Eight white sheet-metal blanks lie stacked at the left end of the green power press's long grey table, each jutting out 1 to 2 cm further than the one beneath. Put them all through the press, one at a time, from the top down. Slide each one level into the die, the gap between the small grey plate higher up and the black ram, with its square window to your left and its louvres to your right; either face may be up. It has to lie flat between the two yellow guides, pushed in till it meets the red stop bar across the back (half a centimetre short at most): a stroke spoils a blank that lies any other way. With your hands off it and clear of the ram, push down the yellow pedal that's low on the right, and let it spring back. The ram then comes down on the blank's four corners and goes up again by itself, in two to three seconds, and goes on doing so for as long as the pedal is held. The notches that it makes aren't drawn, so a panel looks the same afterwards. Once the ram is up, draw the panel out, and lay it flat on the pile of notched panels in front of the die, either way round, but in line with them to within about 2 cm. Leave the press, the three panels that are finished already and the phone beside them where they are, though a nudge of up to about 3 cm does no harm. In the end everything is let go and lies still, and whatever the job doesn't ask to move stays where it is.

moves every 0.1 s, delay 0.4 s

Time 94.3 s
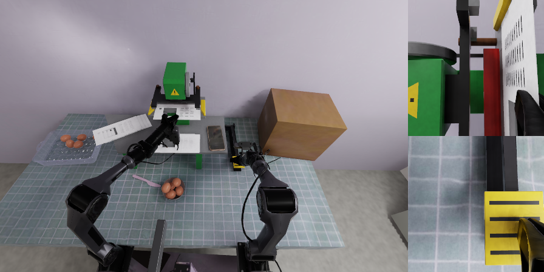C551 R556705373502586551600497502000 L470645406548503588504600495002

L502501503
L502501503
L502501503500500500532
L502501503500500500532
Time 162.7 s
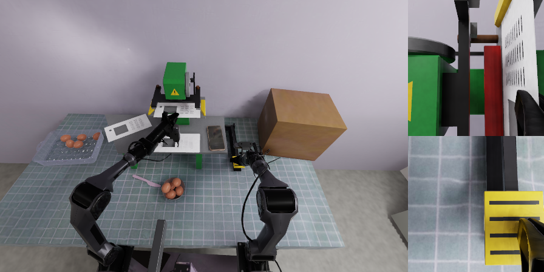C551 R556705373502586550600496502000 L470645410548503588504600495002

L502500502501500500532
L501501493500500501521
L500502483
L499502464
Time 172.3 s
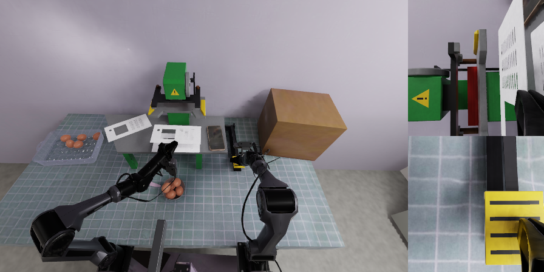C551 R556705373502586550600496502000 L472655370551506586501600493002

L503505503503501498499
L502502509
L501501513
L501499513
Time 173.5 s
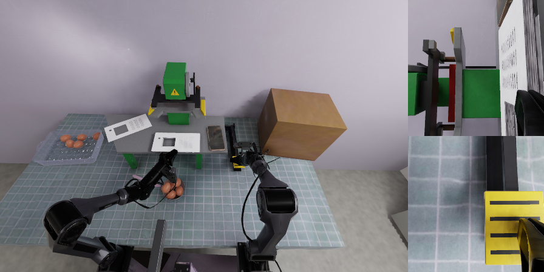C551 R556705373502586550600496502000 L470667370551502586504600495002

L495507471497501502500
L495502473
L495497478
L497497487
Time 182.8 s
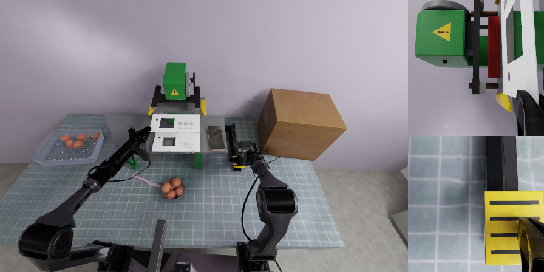C551 R556705373502586550600496502000 L442642384548499587505600498002

L497506526
L497506525498500502499
L497506525
L497506520
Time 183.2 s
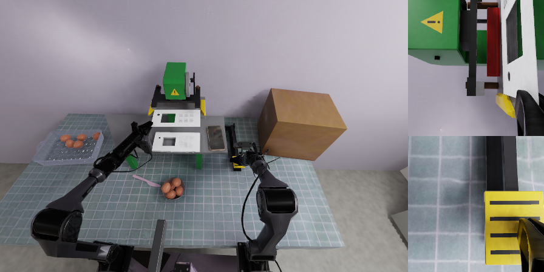C551 R556705373502586550600496502000 L442643392548499588506600498002

L496507516
L495508510498498502499
L495508506498498502499
L495508504498498502532
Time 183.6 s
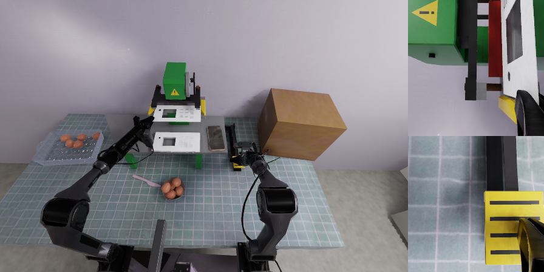C551 R556705373502586550600496502000 L442643401549499587506600498002

L495508504498498502532
L494509504498498502521
L494510504498498502500
L501511502498498502500
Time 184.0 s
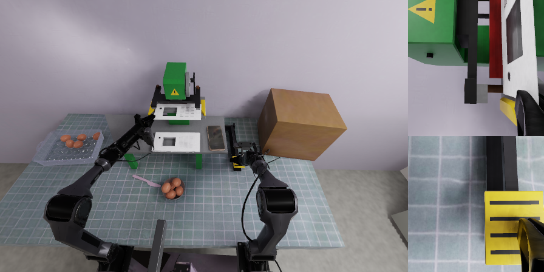C551 R556705373502586550600496502000 L443643403550499587506600498007

L509510501498499502500
L525509499498499502500
L540508498497499502500
L548507499497499502500
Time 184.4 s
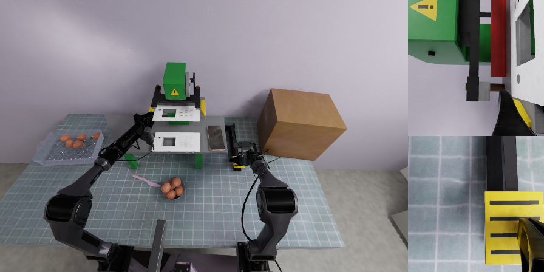C551 R556705373502586550600496502000 L442643403549499587506600498032

L550506501498499502500
L548504503
L546505503
L533505502
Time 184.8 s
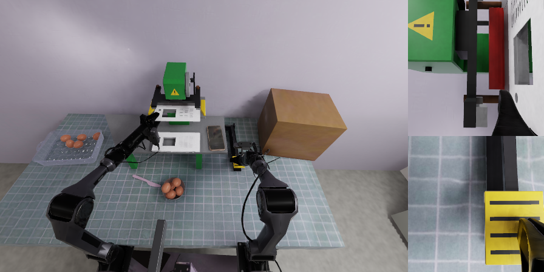C551 R556705373502586550600496502000 L450643403549500587505600497032

L522505501
L511504501
L506504500
L504504500499501502468
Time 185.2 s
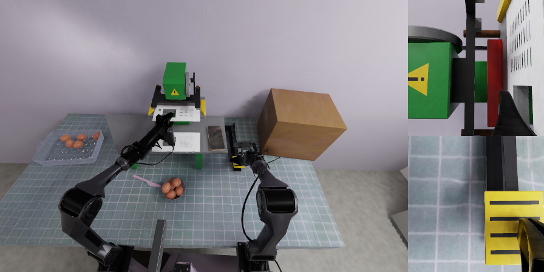C551 R556705373502586550600496502000 L466644403548501588505600496032

L504504499499501502468
L504504499499501502483
L504503499
L503501502
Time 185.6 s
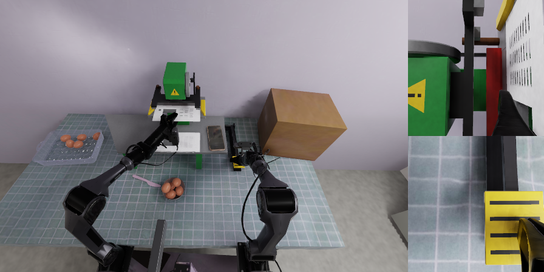C551 R556705373502586550600496502000 L469644404548501588505600496032

L503500506
L502500513
L502500519
L501500521
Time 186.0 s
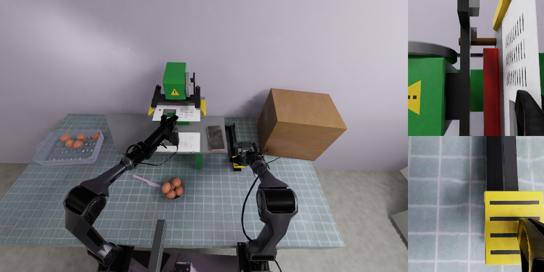C551 R556705373502586550600496502000 L469645404548503588504600495002

L501500520
L501500514
L501501508
L502501503
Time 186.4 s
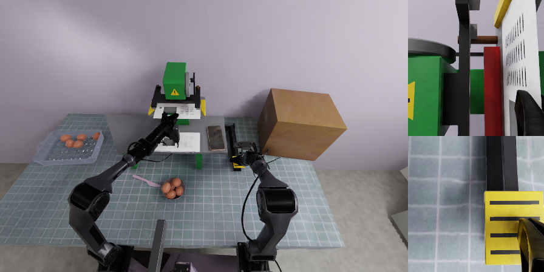C551 R556705373502586550600496502000 L470645409548503588504600495002

L502500502
L501500502501500500532
L501501502501500500532
L501501492501500501521
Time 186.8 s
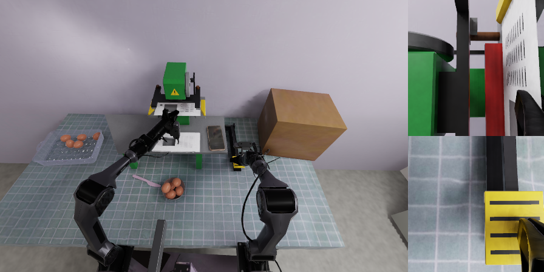C551 R556705373502586550600496502000 L470645413548503588504600495002

L500499482
L499499463
L497496449
L496494452
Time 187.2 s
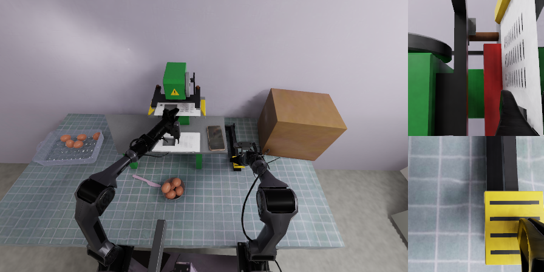C551 R556705373502586550600496502000 L470645413548503588503600495031

L495494461
L495495477
L496497488
L497497494
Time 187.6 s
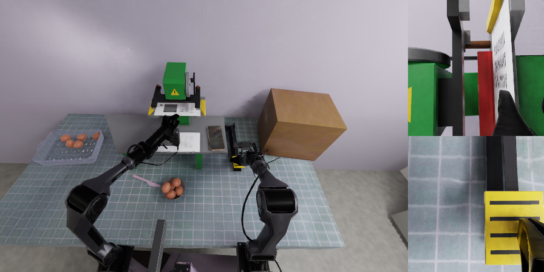C551 R556705373502586550600496502000 L471647402549504587502600494032

L497498496
L497497496
L498497497
L499498498
